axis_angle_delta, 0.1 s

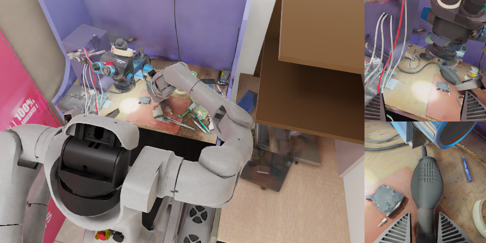R 586 118 34, 47 29 -83, 73 -66 18, 41. L 344 272 146, 91 3 -41, 17 -94 30, 119. Camera -215 -220 993, 57 16 -80, 26 -96 0

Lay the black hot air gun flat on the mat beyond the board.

right position: -0.4 -0.3 1.1; rotation: -0.98 -0.08 0.18 0.1; gripper: 4.2
left gripper: 11.9
